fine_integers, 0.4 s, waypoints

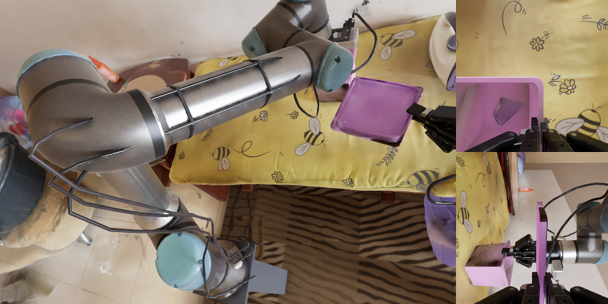R 359 -46 151, 62 79 -1, 1 0 100, 9. L 528 149 55, 0 0 -100, -100 8 0, 5. Camera 6 2 729, 36 48 -80, 21 -88 -44
35920,-4589,15130,6441,18442,18348,897,52812,14918,5520,-21279,23071,15,545

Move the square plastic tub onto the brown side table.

35908,-4589,15130,6452,18436,18339,24,52348,17655,15011,-21508,22847,65,43
